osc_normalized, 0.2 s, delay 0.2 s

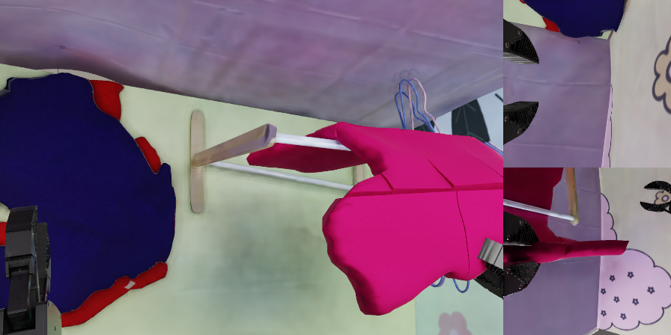R 280 -185 547, 56 83 1, -3 1 100, 15. L 314 305 329, 93 12 -33, 32 14 94, 46. Camera 273 226 923, 21 -33 -92, 0 -94 34

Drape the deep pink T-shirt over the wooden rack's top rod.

[-0.059, 0.004, -0.161, -0.004, -0.140, 0.006, 1.00, 0.000, 0.000, 0.000, 0.000, 0.000, 0.000, 0.10]
